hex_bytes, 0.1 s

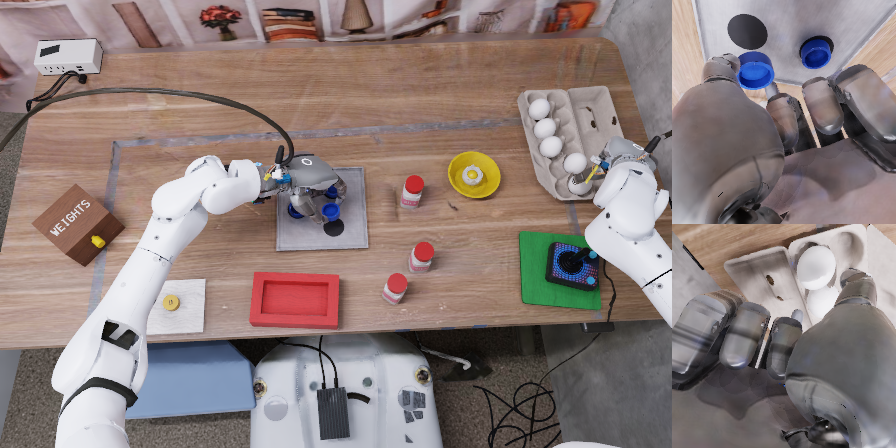R 522 933 488, -1 100 1, -80 0 -60, 55, tips -56 -131 233, -52 -197 234, -19 -137 131, 1 -142 128, 18 -151 119. L -13 967 419, 10 98 -15, 51 8 85, 34, tips -80 143 222, -81 189 223, -42 139 132, -21 145 131, -2 149 119. Camera 1036, 0 93 37, 100 0 0

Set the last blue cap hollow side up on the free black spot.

7F580D8017FF7F87F062880080080080080080080080080080080080080080080080D8018387A88CC868BE6800800800800800800800800800800800800800800800
